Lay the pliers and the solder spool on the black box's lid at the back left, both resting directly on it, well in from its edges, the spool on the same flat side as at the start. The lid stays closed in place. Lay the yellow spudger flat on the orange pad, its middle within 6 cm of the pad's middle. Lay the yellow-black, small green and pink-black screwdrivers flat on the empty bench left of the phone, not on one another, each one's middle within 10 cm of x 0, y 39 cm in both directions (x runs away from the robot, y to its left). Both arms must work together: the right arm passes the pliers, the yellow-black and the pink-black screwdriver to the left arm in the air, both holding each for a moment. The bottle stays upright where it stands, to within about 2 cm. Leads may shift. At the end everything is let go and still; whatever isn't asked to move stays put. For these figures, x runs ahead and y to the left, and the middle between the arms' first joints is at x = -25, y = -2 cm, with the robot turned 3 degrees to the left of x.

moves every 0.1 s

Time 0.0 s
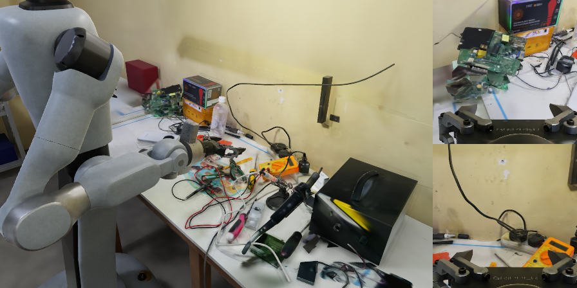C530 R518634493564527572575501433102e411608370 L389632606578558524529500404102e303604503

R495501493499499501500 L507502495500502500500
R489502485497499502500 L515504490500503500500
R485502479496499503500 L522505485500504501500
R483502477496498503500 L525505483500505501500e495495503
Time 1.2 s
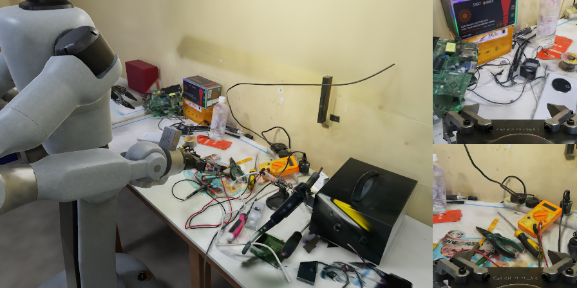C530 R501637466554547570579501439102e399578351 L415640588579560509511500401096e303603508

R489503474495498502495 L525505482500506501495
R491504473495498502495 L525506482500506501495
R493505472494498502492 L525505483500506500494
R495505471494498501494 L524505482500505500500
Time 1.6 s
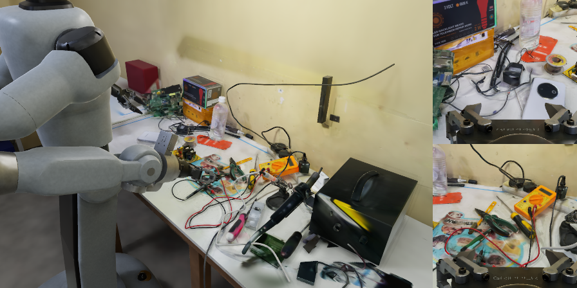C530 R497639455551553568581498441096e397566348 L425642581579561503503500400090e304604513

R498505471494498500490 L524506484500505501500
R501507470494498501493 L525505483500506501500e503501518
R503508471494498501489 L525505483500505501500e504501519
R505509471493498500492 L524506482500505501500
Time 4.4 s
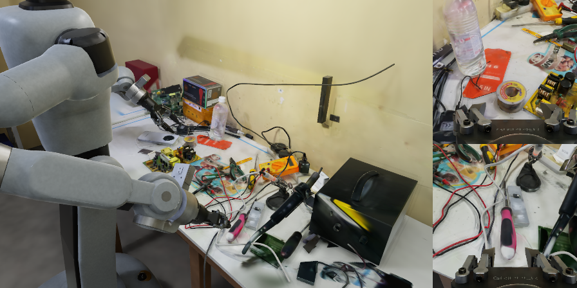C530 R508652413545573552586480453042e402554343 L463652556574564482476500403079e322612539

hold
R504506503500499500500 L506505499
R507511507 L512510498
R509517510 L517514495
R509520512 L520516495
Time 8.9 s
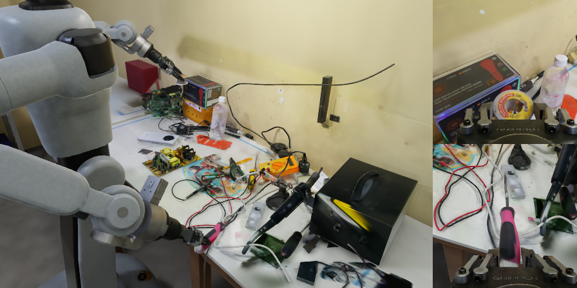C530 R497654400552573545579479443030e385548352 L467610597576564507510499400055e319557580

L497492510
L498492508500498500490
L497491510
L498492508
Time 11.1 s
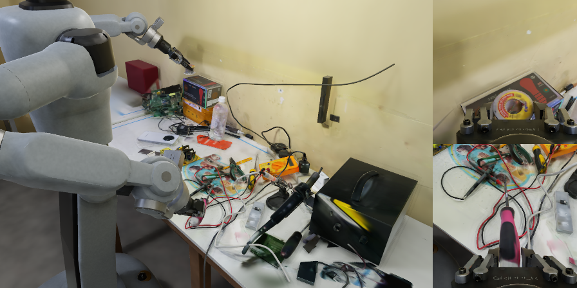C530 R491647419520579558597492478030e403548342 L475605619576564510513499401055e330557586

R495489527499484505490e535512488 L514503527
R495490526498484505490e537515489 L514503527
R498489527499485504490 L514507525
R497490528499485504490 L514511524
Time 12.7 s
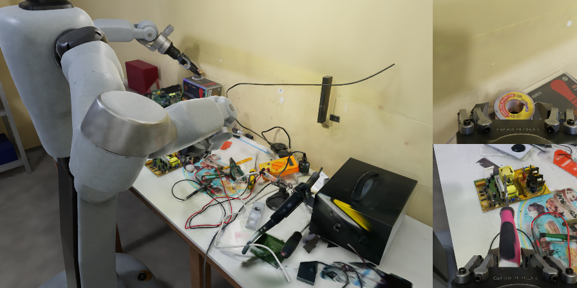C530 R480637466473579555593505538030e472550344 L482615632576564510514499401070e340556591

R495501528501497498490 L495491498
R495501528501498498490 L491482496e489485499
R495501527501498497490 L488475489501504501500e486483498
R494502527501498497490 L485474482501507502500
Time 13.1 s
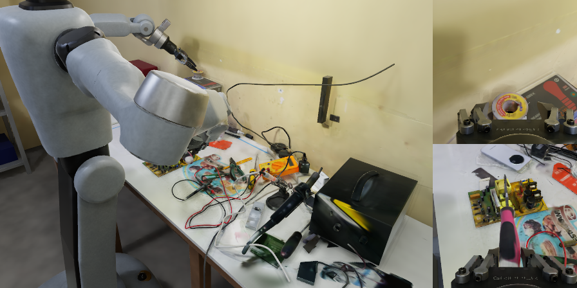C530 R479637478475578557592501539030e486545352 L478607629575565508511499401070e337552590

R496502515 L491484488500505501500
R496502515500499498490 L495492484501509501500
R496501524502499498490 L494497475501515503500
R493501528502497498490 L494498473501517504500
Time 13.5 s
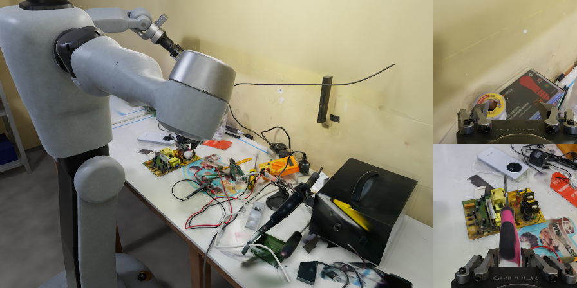C530 R476637486476577559591498540030e497541361 L475604620573568496494501400070e335550590

R494502528501498497490 L495500474501518504500
R496501529502499496490 L497501472501518504500
R495501529502498497490 L496501474501518504500
R494500529502498498490e526489540 L496501472502518504500
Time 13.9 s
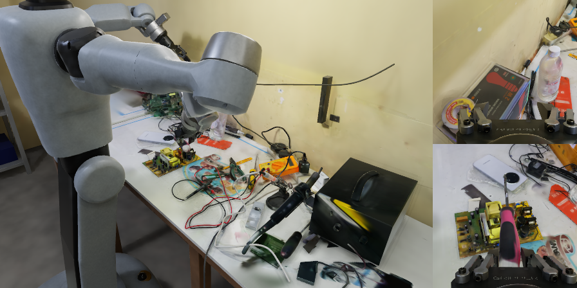C530 R474638498478576560591494541030e509538375 L473604609565573478467502406070e339548591

R497500530502498497490e524490541 L496502473502517504500
R497501529502498496490 L497503471501516504500e514492504
R497501530502498497490 L496504472501515504500e514492504
R495500530502498497490 L495506472502515504500
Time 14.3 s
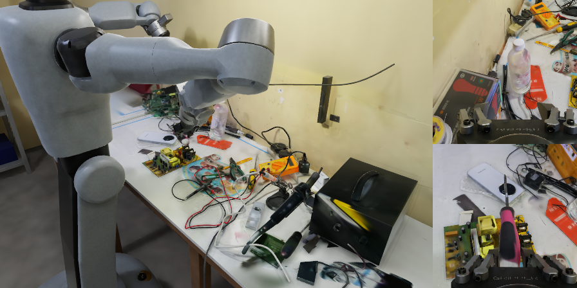C530 R472638510479576562590490543030e516536391 L470606597554577466446501416070e344546593

R497500532503499497490 L496506472502514503500
R496500531503498497490 L496507471502513503495
R496500531502498497490 L495508471502512503495
R496500531502499497490 L495509470501510503494
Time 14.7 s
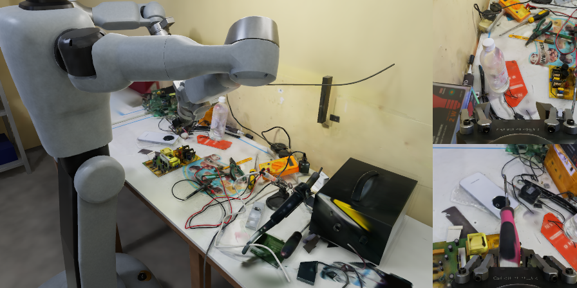C530 R470638522480574564589485544030e521537404 L468609586544580460432500427066e348546594

R497500530503499497490 L495510471501510503500
R498501523502499497490 L495511471502509502495
R499500519e503497524 L495511471502508502500
R499500514e502495520 L494513471502507502495
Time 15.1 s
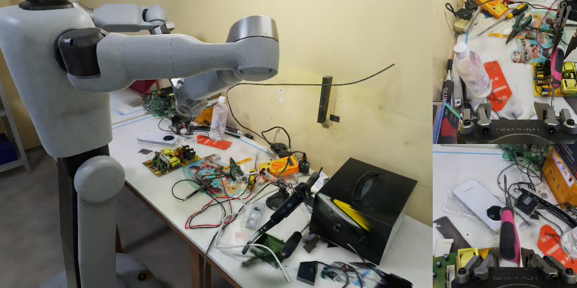C530 R468639530482573566588482544030e522538414 L467613575537583457424500435061e350546594

R501499512501499498490 L495514471502507502500
R501500511 L495514471502507502495
R500499512502500498490 L495513471502506502500
R500498509 L494513472502506502494
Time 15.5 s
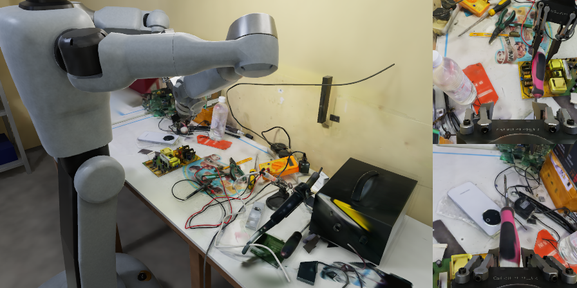C530 R468639534483573566587480545030e523537419 L465618565531585457419500442055e351547594

R500499504 L494513471502507502500
R501498503 L494513473501506501494
R501498502e500494505 L495511477501505501500
R501498502e500493505 L496509483501504502500e506494501
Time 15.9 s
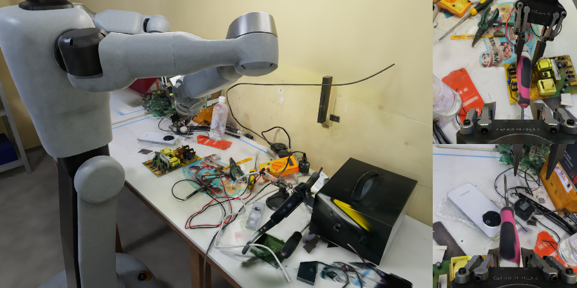C530 R468639535483572567587480544030e523537419 L463623555526586457415500448049e353547594

R502499502 L498506485501503501500e507493501
L498505488501503500500
L497504490
L498503492
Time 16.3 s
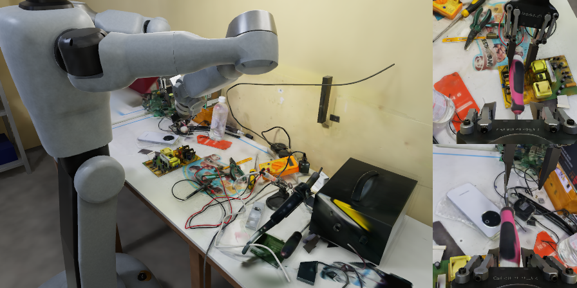C530 R468639535483572567587479545030e523536420 L462625551525587457413500450049e355546595

L498504493500501501500
L498504494
L499504494501502501500
L499503494
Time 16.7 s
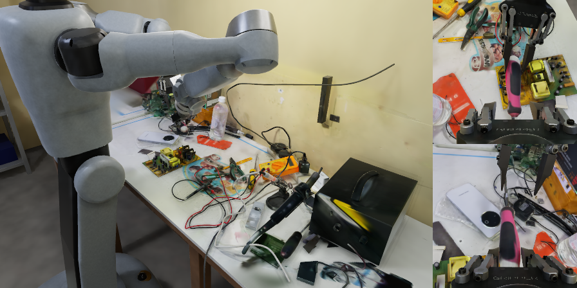C530 R468639535483572567587479545030e523536420 L462626550523587457412500452049e355546595

L498503493
L499502495
L499502496e503493501
L499501498e503493501
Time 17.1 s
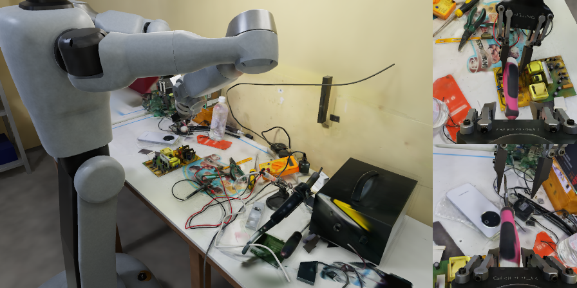C530 R468639535483572567587479545030e523536420 L461627548523588457412500452049e356545595

hold
hold
hold
L503507496
L506514493
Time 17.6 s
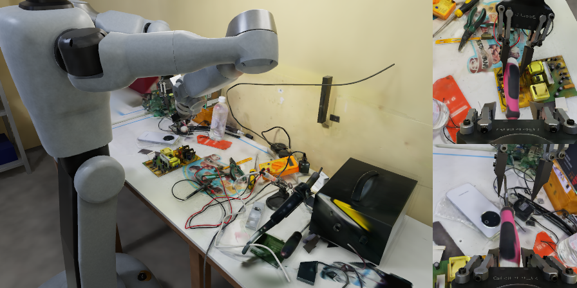C530 R468639535483572567587479545030e523536420 L462628547523588458412500452049e357545595

L506519491
L505517492
L504515494
L502509497
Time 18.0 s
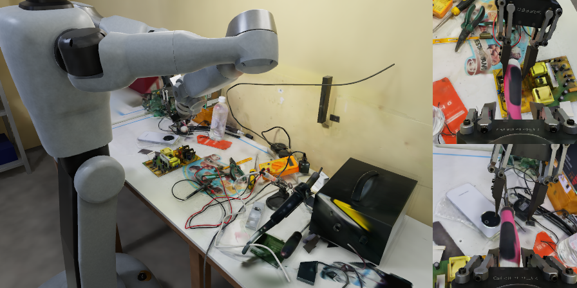C530 R468639535483572567587479545030e523536420 L464634544523587457412500452049e361548595

L501507497
L502507497
L502508497
L501507498e506496500
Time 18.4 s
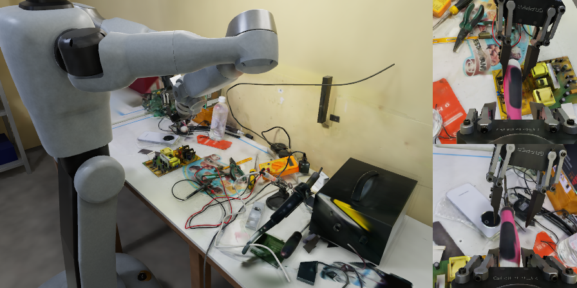C530 R468639535483572567587479545030e523536420 L465637543523587457412500452049e362548595

L501506499e506494500
L501504499
L501504499
L501504499
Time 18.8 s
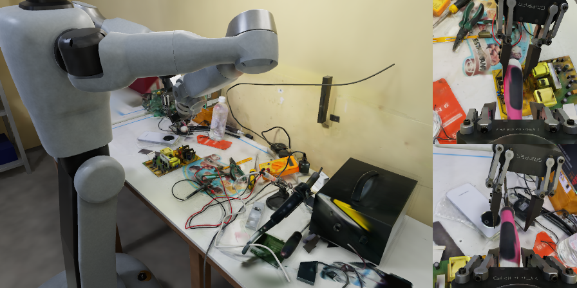C530 R468639535483572567587479545030e523536420 L465638542523588457412500452049e363547595

L501505498
L501504499
L500502500
L500501500500500500460
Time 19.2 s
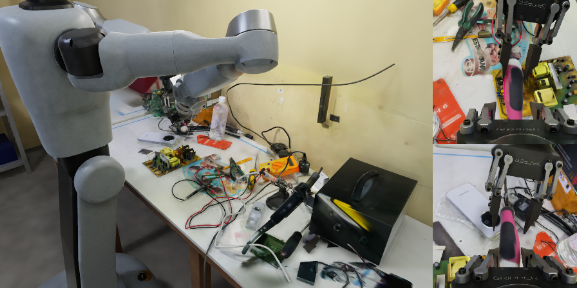C530 R468639535483572567587479545030e523536420 L466639542523587457412500452043e364548595

L500501500500500500460
L500501500500500500462
L500500500500500500474
L500500500500500500474
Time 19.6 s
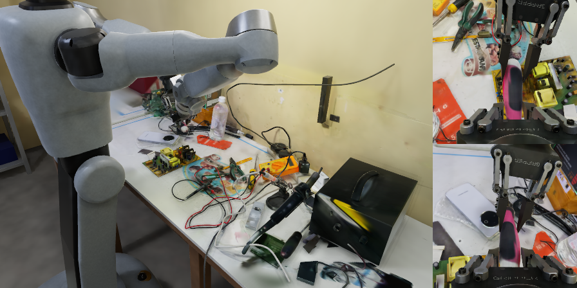C530 R469639535483572567587479544030e523536420 L466639542523587457412500452027e364548595

L500500500500500500474
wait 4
R499500500500500500526
R499500500500500500526
R499500500500500500523
R500500500500500500508
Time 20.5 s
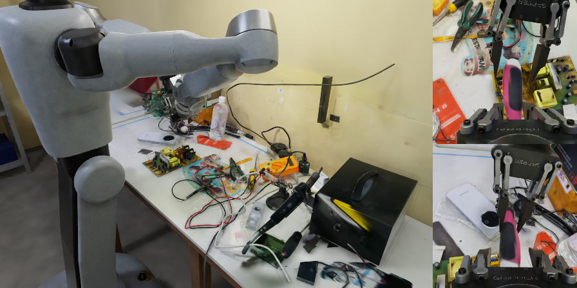C530 R468639535483572567587479545054e523536420 L466640542523587457412499452027e364548595

hold
hold
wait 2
R502493493 L493501505
R504486487 L485503508500499500490
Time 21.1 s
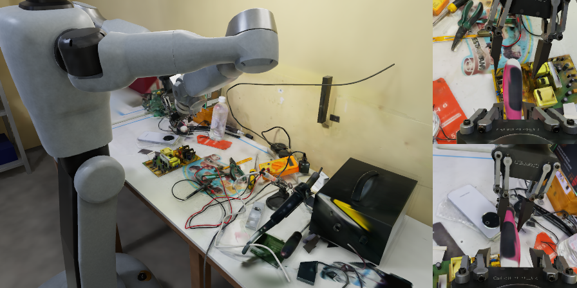C530 R468636534482572567587480545055e522535418 L464640543523587458412500452027e362547595

R510485480499501500500 L477505511500498501490
R513489476497502500500 L474505510500498501490
R518496476497503501500 L472505511
R520502477496504501500 L472506511499498501490
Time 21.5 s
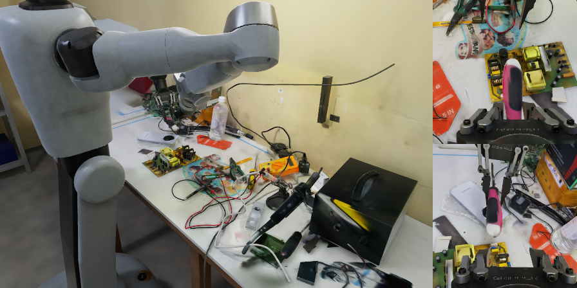C530 R474633525483574566589482543055e521531406 L455641548524588459414500450027e351547594

R523507478496505501500 L472506511
R522508479496505502500 L472506511500498500490
R523510479496505502500 L473505510
R525510480496505501500 L473506510499498501490
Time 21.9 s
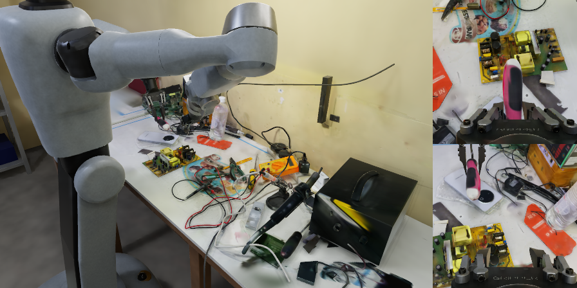C530 R481635518485576563592487538055e518531397 L444643553526588459415500447027e340546591

R524510479495505501500 L473506510
R524509479495505501500 L472506511499498501490
R524509480496506501505 L472505511
R525510479496506501505 L472506511500498500490
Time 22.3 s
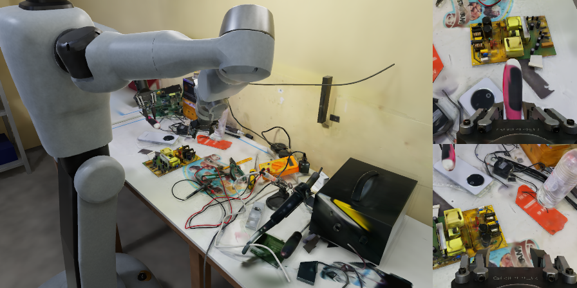C530 R490638510487579560594491532058e516530391 L434645559526588460416500445027e330545587

R524510478495505502505e494495488 L473506510
R525509479495505502500e494494489 L473506510499498501490
R524508480496505501500 L473505510
R524509480496505501500 L473506512500498501490
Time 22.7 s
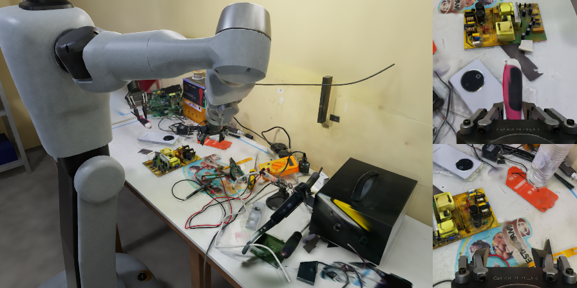C530 R498641502488582556596495527061e513529385 L424647563527588460417500444027e320545582

R524510478495505502500 L473506512500497501490
R525509478496506502500 L473506511
R524509478496506501500 L473506512499498500490
R523510478495505501500e496495494 L473506512
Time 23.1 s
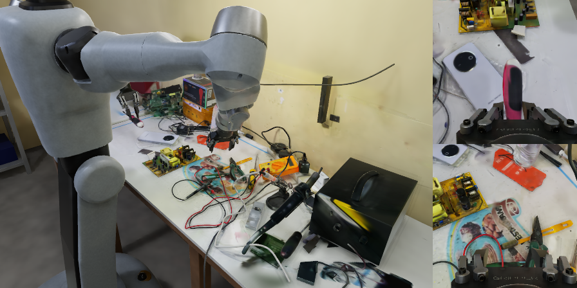C530 R507644494490585552598499520061e511530381 L414649569529587461419500441027e313544577

R523509479495505501500e497494497 L472506512500497501490
R524508479496505502500 L474506511
R521508480496505502505 L480505508
R520508483496505501505 L486503505e496493496
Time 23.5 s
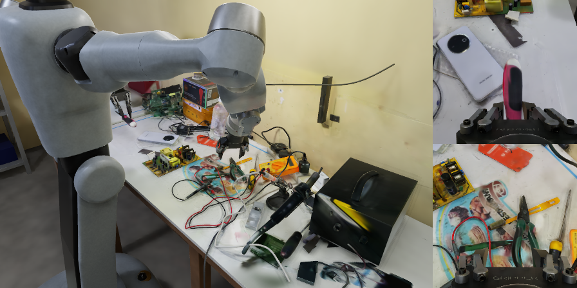C530 R515647487491587548599503514063e510529379 L405651573529588461420500440027e308542573

R514506487497503501500 L490502503e497493498
R512505488498503501500 L492501504500498500490
R510505489498503500500 L492501504
R507504491e501492504 L494501502
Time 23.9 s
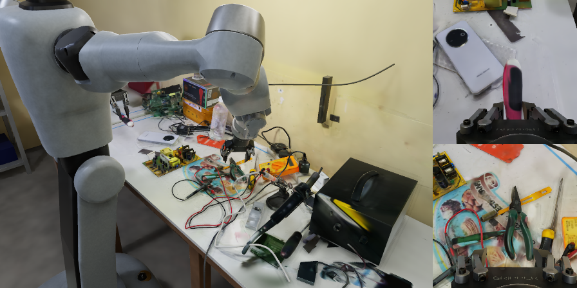C530 R518649484491588547599504511065e509529378 L402651574530588462421500439027e306541572

R506503492498501500500e501491506 L494502501
R507502494 L493502502
R506502495499501501500 L492502503
R505503495 L494501501
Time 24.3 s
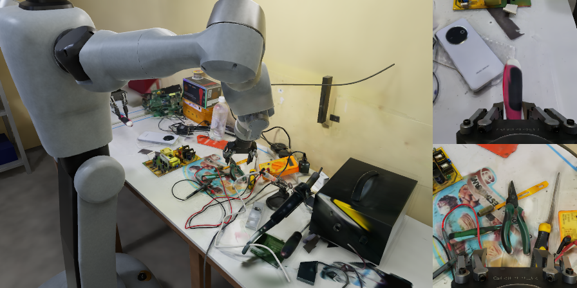C530 R520649482491588546599505510065e510527379 L401651575530588462421500439027e306540571

R505503495499501500500 L495501499
R505503494499502500500 L497501498
R504502495 L497501498
R503502496e501494504 L497501498
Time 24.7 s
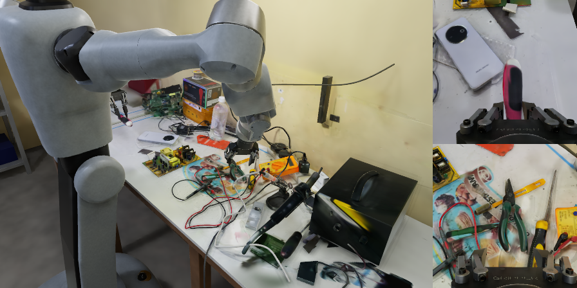C530 R521650481492589546600505508065e509527379 L400651575530588462421500438027e306540571

R502502497e502494505 L497501498
R502501498 L498501499
R502501498
R501501499
R501500499
hold
R501507503497498500500 L498507501
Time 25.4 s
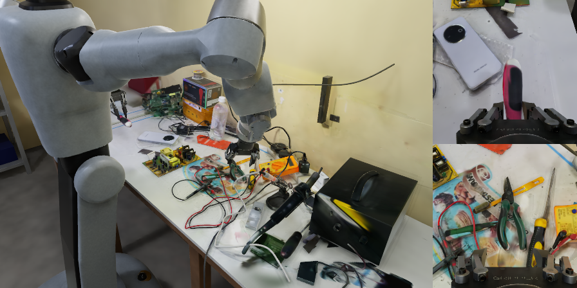C530 R522650481492589545600505508065e510525382 L400652575530588462421500439027e306540571

R501514508494496500500 L496513503
R501518513492495499500 L495518504
R502521514491495499500 L495520505
R500524513493496499500 L494521504
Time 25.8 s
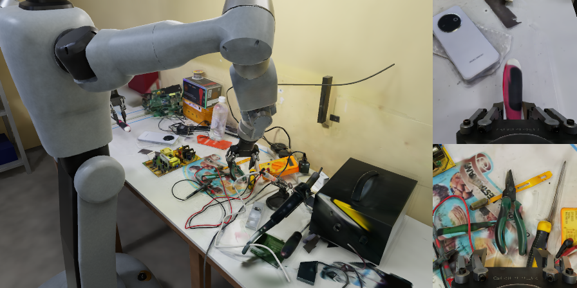C530 R522658486490593535599505514065e517524397 L397659576530588462421500439027e307541573

R500525511495497499500 L495520504
R498523508497498500500e509505530 L496516504
R498519508e506505524 L497513503
R499514503 L498510503
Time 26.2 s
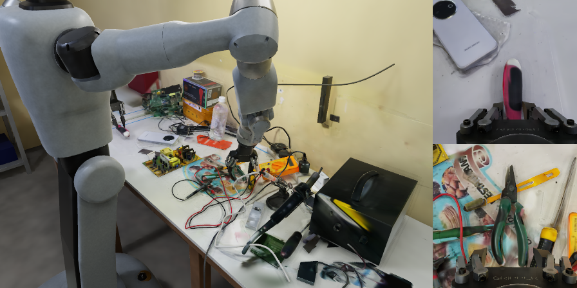C530 R522666489490594532599505516065e520526407 L395665577529588462421500438027e309541574

R498511501 L499507501
R499505502 L500503501
R499502502
R500499502500500500460 L502500501500500500520
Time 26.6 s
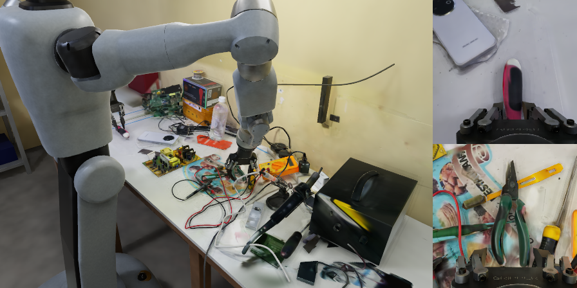C530 R522668489490595531599505516060e520527409 L395667578529588462421499438027e310542575

R499499502500500500460 L502500501500500500520
R499500502500500500460 L501500500500500500517
R499500501500500500460 L501500500500500500505
R499499501500500500460
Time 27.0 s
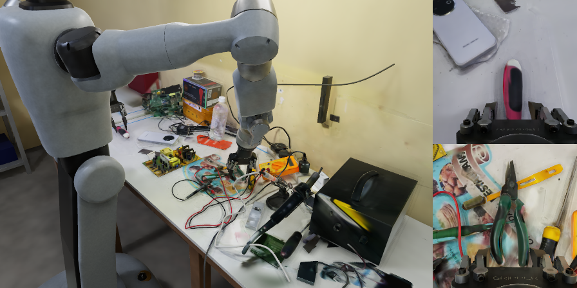C530 R522668489490595531599505516055e520527409 L395667578529588462421499439045e310541575

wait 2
R500491501 L500491500
R500481501 L500483500
R497469504 L508469497
R494462505 L514460492
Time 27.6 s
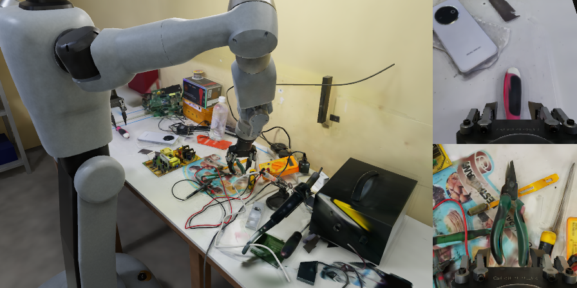C530 R521659490490595531599505516055e519522407 L396658577529588462421499438045e307541573

R489463510501498500490 L519462490
R486468513501496500490e493474506 L517469489
R490482508e496481509 L509483493
R498494502 L503495498e501495500
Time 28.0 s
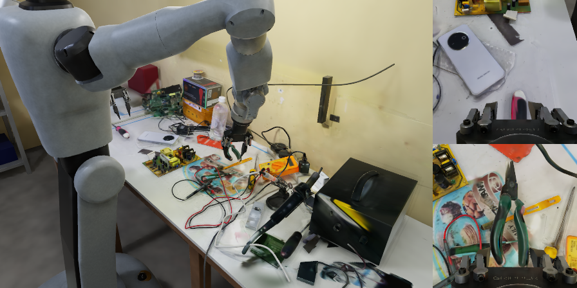C530 R517649494489594531598505519055e517515407 L402648574529588462421500439045e305540571

R500501498 Le501495501
hold
hold
hold
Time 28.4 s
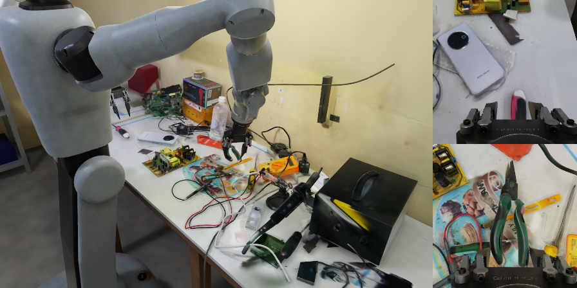C530 R517649494489595531598505519055e517515407 L402648574529588462421499438045e306539571

hold
hold
hold
hold
R491499501500499500490 L508497496
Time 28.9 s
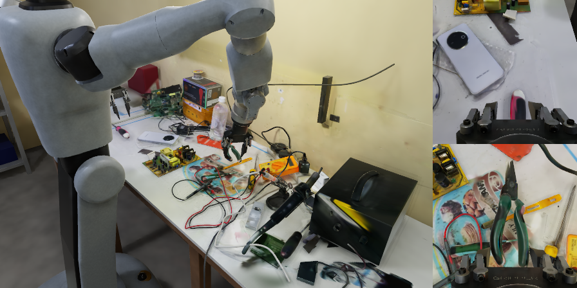C530 R517649494489594531598505520055e517514407 L402648574529588462421499438045e306539571

R482497503500497500490 L515495493
R473495504499496500490 L522492489500502500500
R471494505499495500490e497486514 L524491488500503500500
R470494508500495500490e497484519 L526490487500503499507
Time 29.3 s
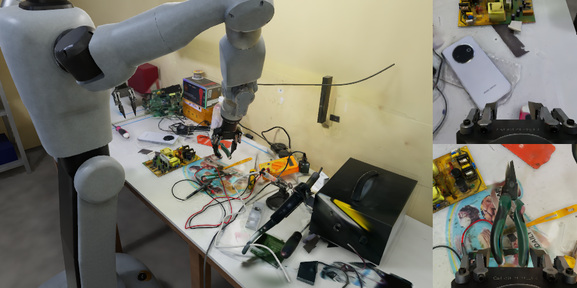C530 R507647496487594530597505525055e516512410 L411645570528588461420499440046e310542575

R472495509500495500490 L525491487500503500507
R473495512500495500490 L525491487500503500507
R474495516500495500490 L525490488
R475496517499496500490e498490529 L524491488499502500500
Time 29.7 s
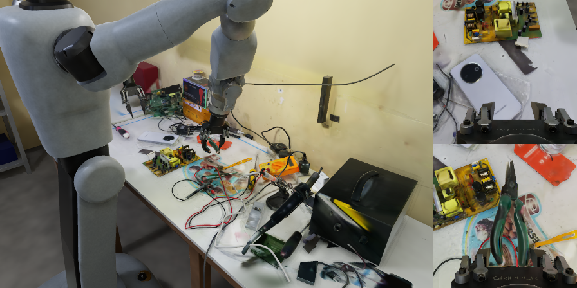C530 R496645501485594530595505531055e516508418 L421642565527588460418499443053e316545580

R476497518499496500490e497489532 L524491488
R479497521500495500490 L524491489500502500505
R480497523500496500490 L524491489500503500505
R481497524500497500490 L525491487500503500505
